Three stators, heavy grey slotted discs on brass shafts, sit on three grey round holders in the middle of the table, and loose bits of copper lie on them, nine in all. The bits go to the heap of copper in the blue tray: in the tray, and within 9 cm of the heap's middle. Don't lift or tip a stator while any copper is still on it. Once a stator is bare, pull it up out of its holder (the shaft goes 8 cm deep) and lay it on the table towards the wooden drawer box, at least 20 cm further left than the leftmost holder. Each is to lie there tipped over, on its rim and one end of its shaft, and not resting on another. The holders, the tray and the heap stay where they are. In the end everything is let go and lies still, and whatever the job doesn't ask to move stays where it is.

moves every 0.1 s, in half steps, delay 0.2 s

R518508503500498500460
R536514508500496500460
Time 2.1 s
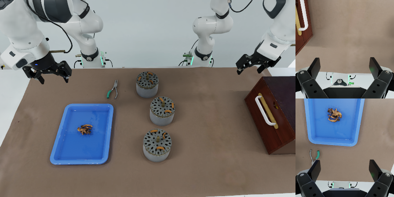C554 R410638369496599511401498489088e404577481 L609637385498599515400500491088e607578494

R571530515498492500460
R603544520496488498462
R635558528494484498479
R655564539494480496486
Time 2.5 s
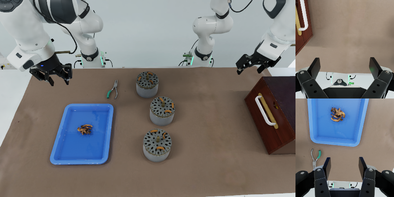C554 R414639370496599511401498486055e405577481 L609637385498599515400500491088e607578494

R664566547492474496500
R664564551492472494500
R662562551490470494500
R660562551490470492500
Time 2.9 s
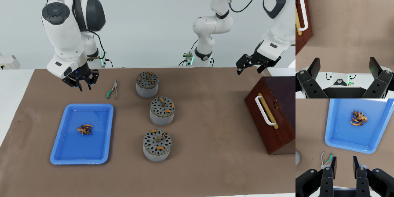C554 R440650372495600509404498473033e409577482 L609637385498599515400500491088e607578494

R658562549492470492500
R660564545492472492500
R655564539494476494500
R649564530494478494500
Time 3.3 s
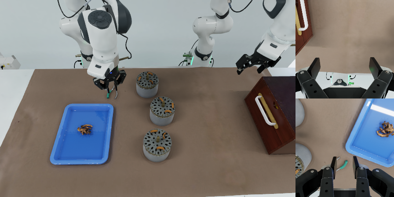C554 R465660379497600504410499457033e413578482 L609637385498599515400500491088e607578494

R625556521496484496500
R603548514496488498500
R572532503496492500500
R552518496496496500500
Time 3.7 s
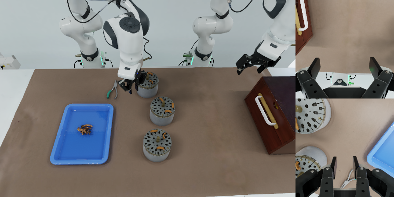C554 R487670386500600502416501446033e417579480 L609637385498599515400500491088e607578494

R530506489
R517498487
R509496486
R505496488
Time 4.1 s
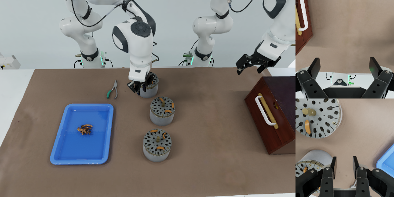C554 R495674388500600502417501444033e420581477 L609637385498599515400500491088e607578494

R504496490
R504496490
R504498492
R504500494
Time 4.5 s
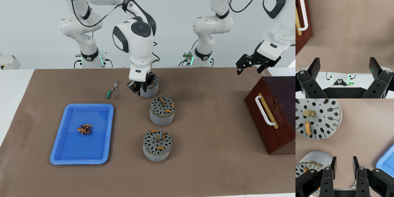C554 R495673387500600502417501444033e420581477 L609637385498599515400500491088e607578494

R502500496
hold
hold
hold
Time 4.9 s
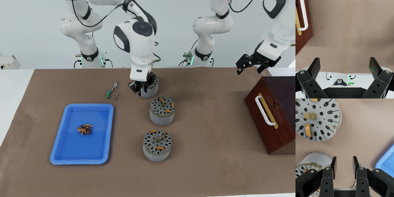C554 R496673386500600500417500444033e421581476 L609637385498599515400500491088e607578494

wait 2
R516502503
R536502506
R572506509
R600508512
R615518515
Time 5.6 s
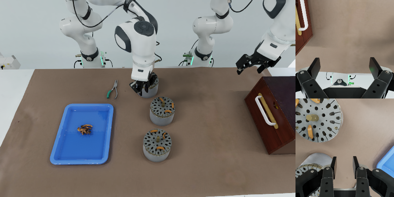C554 R499673386500600500417500444033e422582475 L609637385498599515400500491088e607578494

R619524515
R592546512
R564562507
R532570501
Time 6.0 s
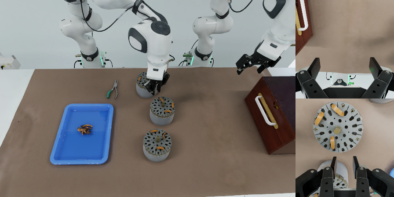C554 R515675389501600499417500444033e427586471 L609637385498599515400500491088e607578494

R516568499
R506556498
R504544502
R500532504
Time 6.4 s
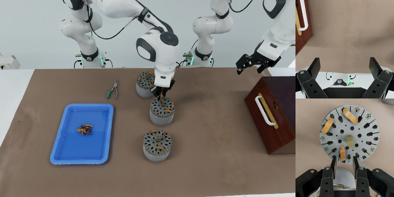C554 R520686389500600501417501444033e432591466 L609637385498599515400500491088e607578494

R498524506
R496516508
R496510508
R494506508
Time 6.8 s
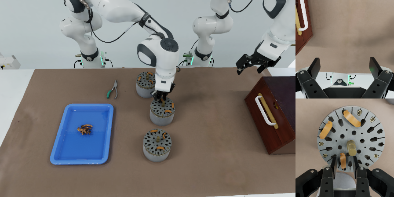C554 R521690388501600501417501444033e433592464 L609637385498599515400500491088e607578494

R496506508
R496506508
R494506508
R494504508
R494502506
R494496504
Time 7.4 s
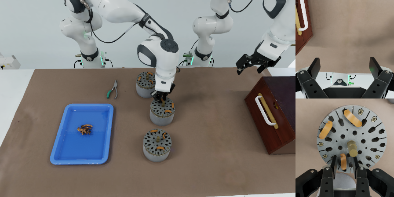C554 R521691389500600501417501444033e433592464 L609637385498599515400500491088e607578494

R494496504
R494496504
R496496504
R496496502
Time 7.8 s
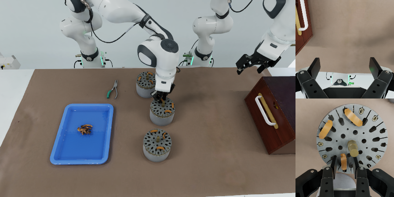C554 R521692389500600500417500444033e434592464 L609637385498599515400500491088e607578494

R500496502
hold
hold
hold
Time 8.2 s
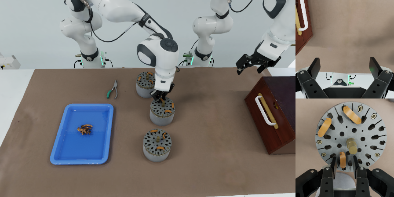C554 R520692389500600500417500444033e433592465 L609637385498599515400500491088e607578494

hold
R502500500500500500467
R502500500500500500467
R502500500500500500467
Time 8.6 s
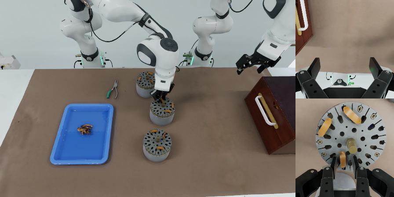C554 R520691389500600500417500444033e433592465 L609637385498599515400500491088e607578494

R500500500500500500483
R500500498500500500490
R500500498500500500490
R500480498500500500490
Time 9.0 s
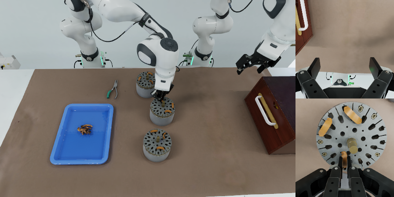C554 R521691389500600500417500444010e433591465 L609637385498599515400500491088e607578494

R500460498
R492418498
R482382497
R428392487
R377416479
R333460471506498498490
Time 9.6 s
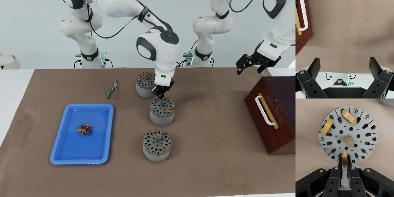C554 R519681388499600498417498445010e431589468 L609637385498599515400500491088e607578494

R309494472508496498490
R303518478508496498490
R311530482506496496490
R320538484504496494490
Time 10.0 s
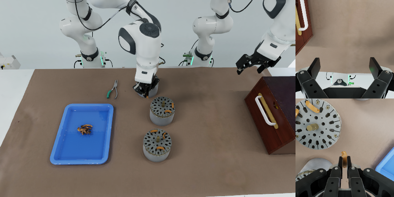C554 R496674381498600498416497445010e423583473 L609637385498599515400500491088e607578494

R324544485502496494490
R328546485502496494490
R329548483502496494490
R331548481502496494490
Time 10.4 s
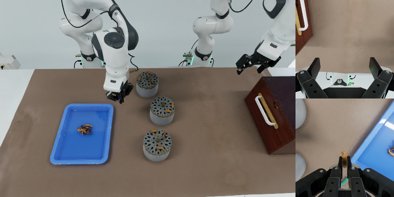C554 R467680376497600500416497445010e415579478 L609637385498599515400500491088e607578494

R333548477500496494490
R337546475500496494490
R343544473500496494490
R369556476500496492490
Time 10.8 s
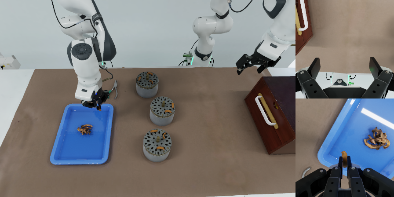C554 R442687372497600500416497445010e410578479 L609637385498599515400500491088e607578494

R391570477500496492490
R435590481502496494490
R469604485502496494490
R497598486502496494490
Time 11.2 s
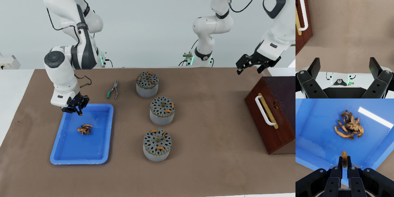C554 R416696369497600499416497445010e406579477 L609637385498599515400500491088e607578494

R506588488502496494490
R508566488502496496490
R508548488502496496490
R508528488500496494490
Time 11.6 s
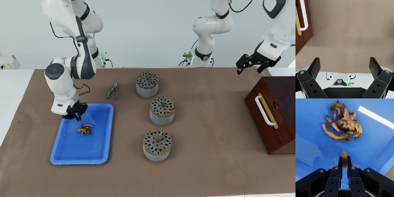C554 R413709369498600500417498445010e406581470 L609637385498599515400500491088e607578494

R508516488500496494490
R508508490500496494490
R508506490
R508506492
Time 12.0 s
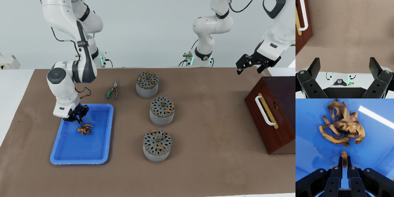C554 R413713368498600500417498445010e406583467 L609637385498599515400500491088e607578494

R508506492
R506506492
R502506492
R500504492
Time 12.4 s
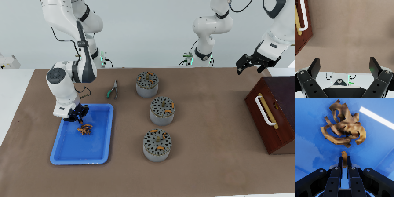C554 R414713368499600500417499444010e406583467 L609637385498599515400500491088e607578494

R500502492
R500500492
R500500494
hold
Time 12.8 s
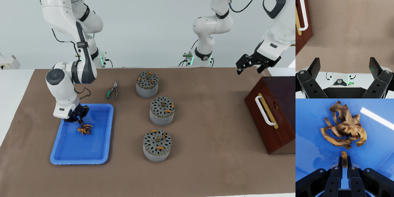C554 R414714368500600500418500443010e406583466 L609637385498599515400500491088e607578494

hold
hold
R500498504
R500498504
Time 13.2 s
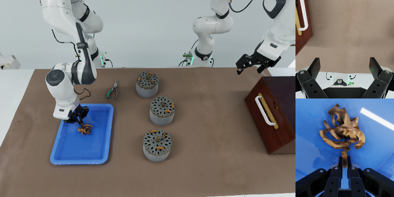C554 R414714367500600500418500443010e406584466 L609637385498599515400500491088e607578494

R500498504
R500498504
R500498504
R500498504
R500498504
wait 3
R500496502500500500514
R500496502500500500513
R500476502500500500513
R500458500500500500505
R508416502500502500500
